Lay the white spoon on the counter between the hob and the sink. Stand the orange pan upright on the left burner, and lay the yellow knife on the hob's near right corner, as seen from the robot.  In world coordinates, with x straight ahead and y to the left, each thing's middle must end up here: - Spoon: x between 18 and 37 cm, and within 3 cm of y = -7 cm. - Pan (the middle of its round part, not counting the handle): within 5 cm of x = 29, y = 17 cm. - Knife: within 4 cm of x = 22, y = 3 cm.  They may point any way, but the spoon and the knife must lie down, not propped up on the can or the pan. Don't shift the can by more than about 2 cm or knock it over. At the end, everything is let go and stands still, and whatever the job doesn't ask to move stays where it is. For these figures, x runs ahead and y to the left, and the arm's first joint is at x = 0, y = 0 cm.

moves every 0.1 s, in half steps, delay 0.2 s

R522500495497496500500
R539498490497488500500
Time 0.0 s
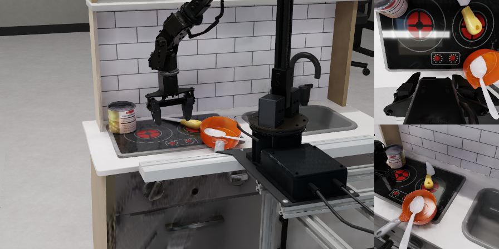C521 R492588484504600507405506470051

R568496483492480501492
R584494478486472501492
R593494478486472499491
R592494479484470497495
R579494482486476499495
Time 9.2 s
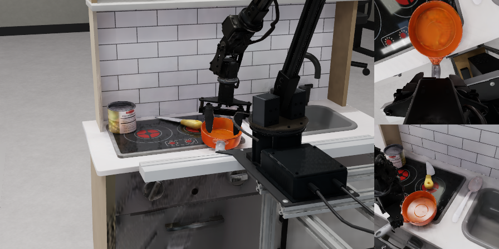C521 R517590473493600499401493509040

hold
hold
hold
R498516499
R494532498
R498542493494500498500
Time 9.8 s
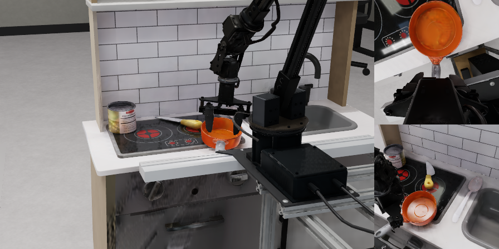C521 R516590474491600502401490509040

R500546490491500495500
R501538493494500495500
R502530494494500495500
R502516494495498496460
R504508495497498497460
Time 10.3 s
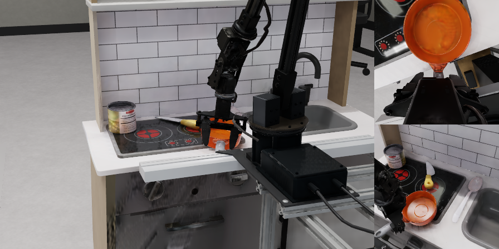C521 R515598473491600501401491512040

R503504497498500499473
R503504497498500499482
R503504497498500499482
R503504497497498497482
R501488498491500498490
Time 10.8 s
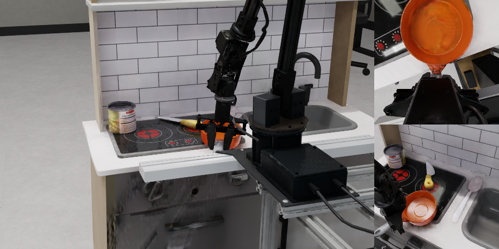C521 R515599473491600501401491511018

R503474497487500497490
R502462501484500497490
R500454503480500496490
R500470503488502498490
R495484516
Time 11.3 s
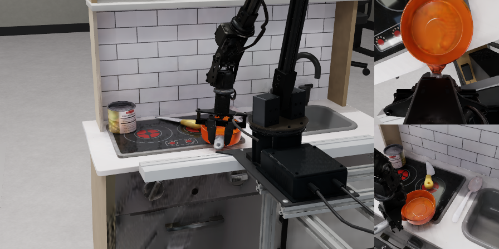C521 R517594470497599485401498511018

R498494509
R497494507
R497494507
R498494506
R498494506
R499496504
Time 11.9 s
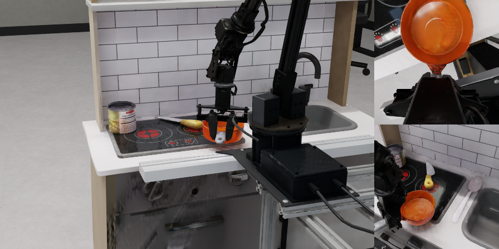C521 R516593472495599486401497512018

hold
hold
hold
R482484506498496499490
R463468511496494499490
R424472524494482498490
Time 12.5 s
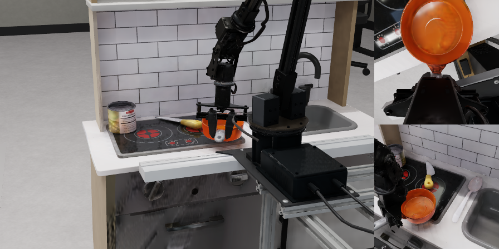C521 R515591472495599485401497512018

R398484528490474497490
R390498527487470494490
R396506521485474493490
R421526515489482494490
R444546509492488494490
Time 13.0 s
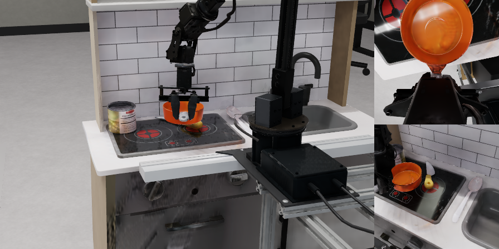C521 R493585481499598479400498494018

R476552498494492495490
R490548497497496497490
R498534496
R499524494
R501514493498498499514
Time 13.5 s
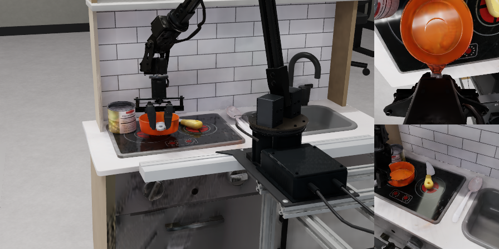C521 R486592482502597475401500490018

R501512493498498499514
R499510494498500499512
R501510496
R501510496
R501506496
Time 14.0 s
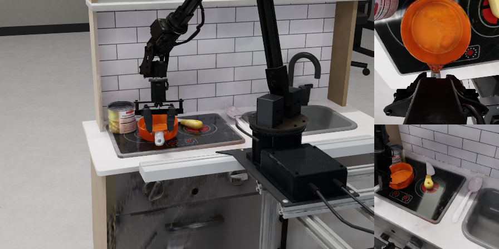C521 R486593482502597475401500490031

R501504496
hold
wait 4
R504480508500496500500
R505458519
R525458546512474502505
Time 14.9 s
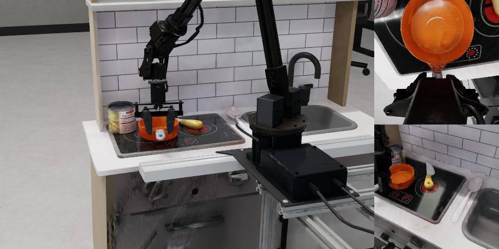C521 R486594482503597474401500489031

R540462571522452508505
R549474573526444509508
R548484568527442511505
R546488563524442515507
R552492560523442513505
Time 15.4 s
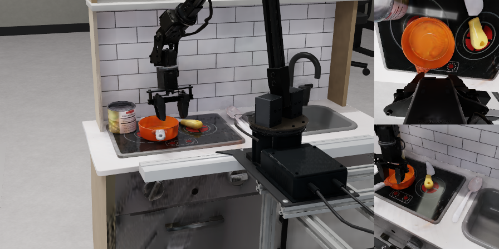C521 R493589492506599486411499454038

R552494563521448515506
R553496561517454514500
R539506547511470512500
R526518531507486508500
R514516514503494503500
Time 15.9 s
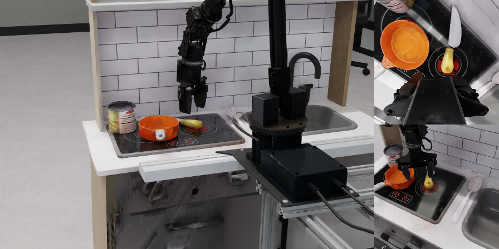C521 R504589507493600504448499415047

R509508505
R504500501
hold
R503500503
R503500503
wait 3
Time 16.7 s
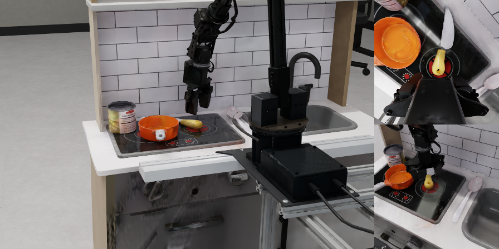C521 R505591509491600505450500413047

hold
R499518502
R497536500
R497546495
R497544495
R495536496
R495528496
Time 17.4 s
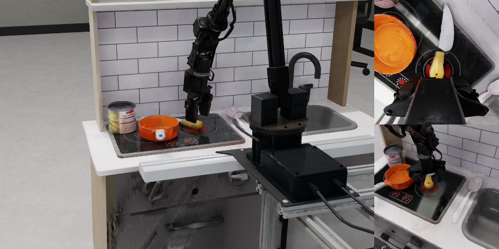C521 R505598510491599506450501414047

R497516497497500500460
R498506496497500500460
R497502497500500500467
R496500499500500500476
R498500499500500500476
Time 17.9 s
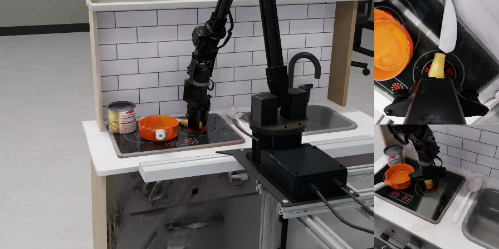C521 R505601510491599505450500414024

R497500497500498500476
R500484497
R501464498
R504452498
R503440503
R502460504
R502480504
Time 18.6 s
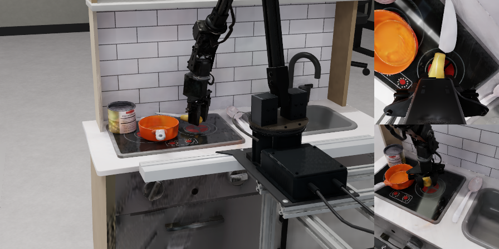C521 R505597508491600503450498413024

R503492505
R503492505
R502492504
R502492504
R502492504
R502494504
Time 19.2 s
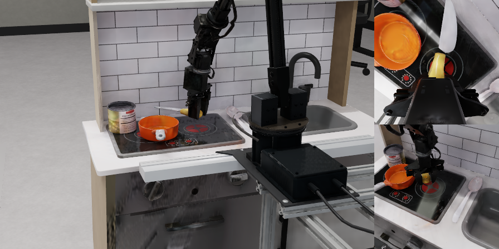C521 R505594508491600503451499413024

R500498503
hold
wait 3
R515482491500482500490
R527464483502462501490
R543464473502444504490
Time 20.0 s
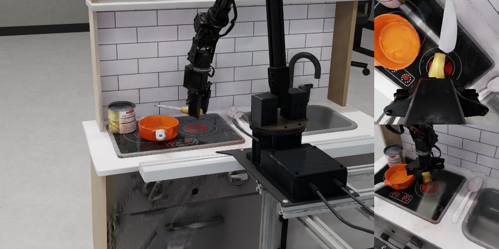C521 R506593508491600504453499412024

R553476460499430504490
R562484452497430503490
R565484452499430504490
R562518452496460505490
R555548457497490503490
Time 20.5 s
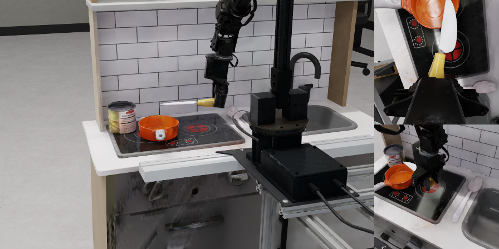C521 R519585500489599499521501402010

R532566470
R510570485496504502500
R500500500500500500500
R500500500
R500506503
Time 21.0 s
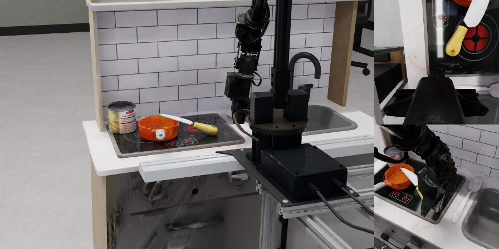C521 R526594495488599496526500404000

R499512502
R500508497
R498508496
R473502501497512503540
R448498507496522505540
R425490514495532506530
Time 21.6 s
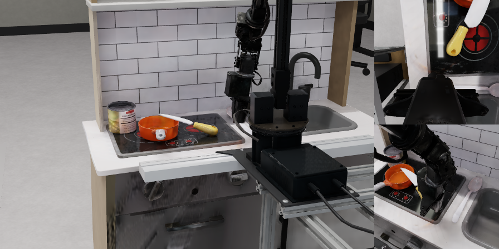C521 R526593496488599499523502403010

R413486515494540511511
R423490509495530509500
R437492505495518506500
R462498500495506503500
R483502496
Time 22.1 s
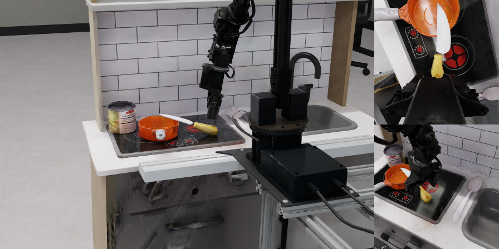C521 R510590500483599502493501400040

R494504495
R495502496
R495504493
R494504495
R497502497
hold
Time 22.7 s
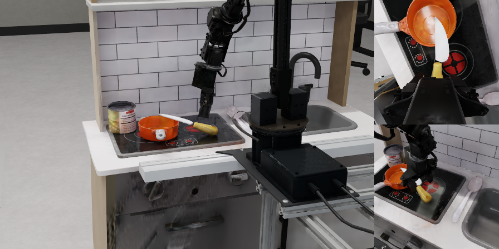C521 R508590500482598501493500400040

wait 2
R493522499
R486546501
R487550500
R493542499
R497522500501500498460
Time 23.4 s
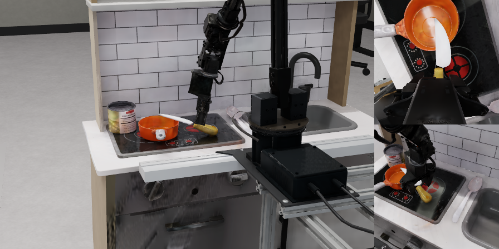C521 R506596500482598499492498400040

R498510499501500498460
R500502500503500500474
R502502501503498500480
R503502500503500500480
R502500501503500500480
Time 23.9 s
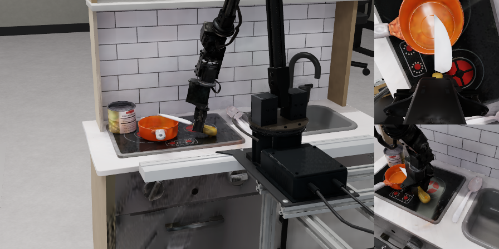C521 R505599500482598499493498400020

R503490500
R506482499
R508474499
R512468502
R509476502
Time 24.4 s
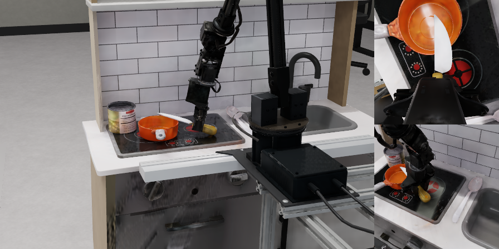C521 R505597500482598500493499400020

R509488502
R507494501
R507494501
R507496501
R506494502
R504498501
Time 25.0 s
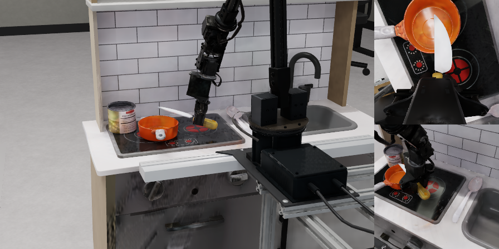C521 R505595500481598500494499400020

hold
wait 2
R518496494500496497490
R536492488499492494490
R541494487499484486490
R539496490500476477490
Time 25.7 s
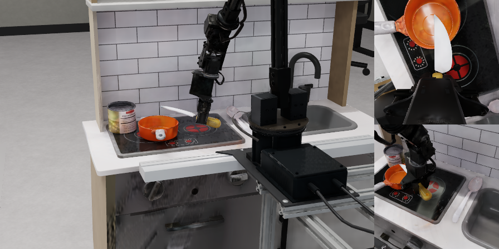C521 R509594499484599500495499400020

R530506491502472476490
R525510492503472477490
R516524490502472478490
R506534492504472480490
R499536494502482488490
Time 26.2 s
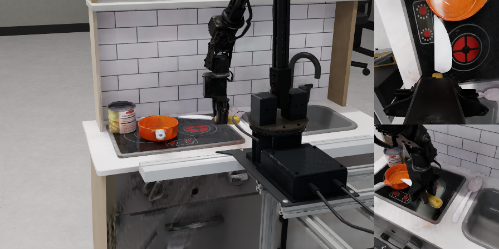C521 R518594498505600501519500402020

R496536492498490493490
R497526495
R497520495
R498512496499498502514
R498510496499498502513
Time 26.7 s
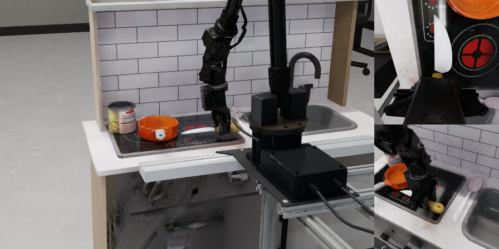C521 R519600497512599503527500404020

R497508497499498502511
R497508497
R497506497
R497506497
R500506497
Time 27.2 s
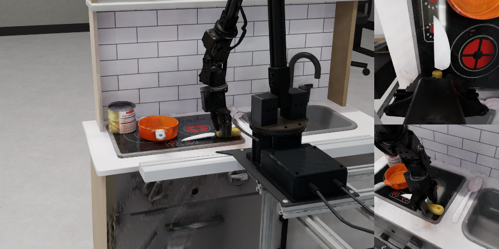C521 R519600497511599503527500404032

R498504499
hold
hold
hold
R497480497
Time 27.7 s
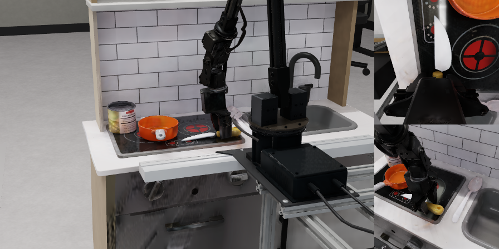C521 R519601497511599503527500404032

R495460496
R498438490500502500508
R499422489504500501508
R503426484506500502514
R506436479505500504511
R508448481503502503507
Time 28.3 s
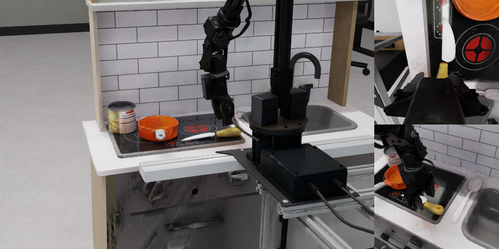C521 R519589494513599502528498404043

R508456481
R504474488
R499488494
R500494497
R500496497
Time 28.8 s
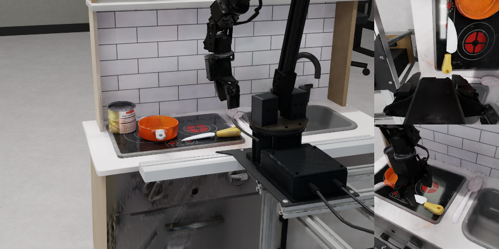C521 R521581491513599503527500404050

R500496497
R498494496
R500496497
hold
hold
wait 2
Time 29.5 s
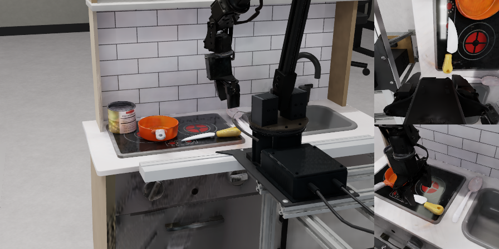C521 R521581490512599503527500404050

hold
hold
hold
hold
hold
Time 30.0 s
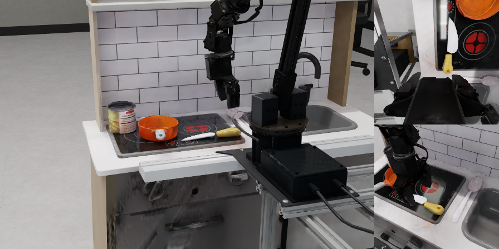C521 R521581490512599503527499404050

hold
hold
hold
hold
hold
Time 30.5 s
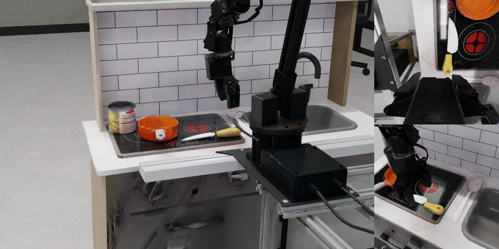C521 R521581490512599503527499404050

done
